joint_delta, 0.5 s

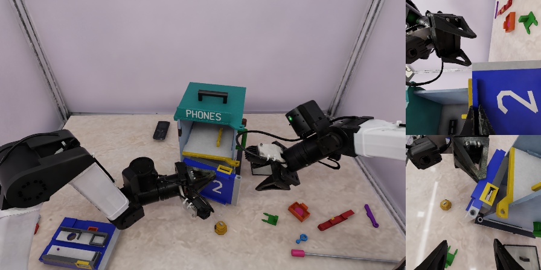R joints 32 85 59 -31 -31 -55, 266 -136 148, 12 68 -72, 98 3 19, 59. L joints -48 119 44 76 24 91, 282 -14 136, 31 -95 0, 2 0 -100, 7. Camera -174 19 664, 76 -2 -65, -2 -100 0

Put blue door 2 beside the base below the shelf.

R500500500500500500501 L505501510482514495493
